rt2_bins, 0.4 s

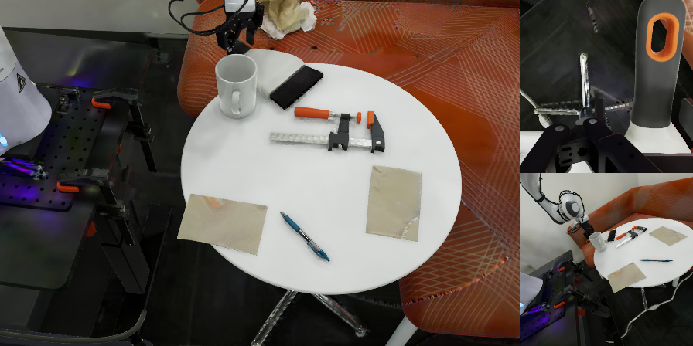R 392 372 33, -1 -2 -100, 59 81 -2, 65. Camera 557 -610 931, -7 56 -82, 99 12 0

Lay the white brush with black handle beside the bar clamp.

0 128 128 124 128 128 128 71
